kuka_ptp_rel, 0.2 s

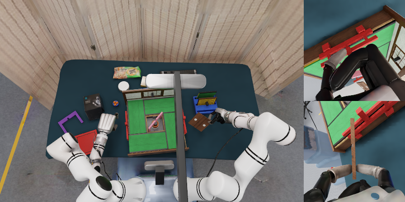R joints 74 -40 -17 -101 -38 -3 38, 344 -304 157, -31 61 -73, 76 -30 -57, 5, tips 14 97 110, 5 110 146, -8 77 94, -25 82 77, -43 75 77. L joints -47 -85 25 -107 56 106 30, 365 228 141, 24 -56 -79, 90 -18 39, 32, tips 20 94 119, 44 121 142, 34 76 79, 51 74 70, 61 80 51. Camera 15 45 1238, 40 -2 -92, -3 -100 1

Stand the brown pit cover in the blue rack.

R: PTP_REL {A1 6.26, A2 -2.94, A3 -10.74, A4 -1.24, A5 -1.15, A6 13.58, A7 -3.77}
R: GRIP(0.0)
L: GRIP(38.1)
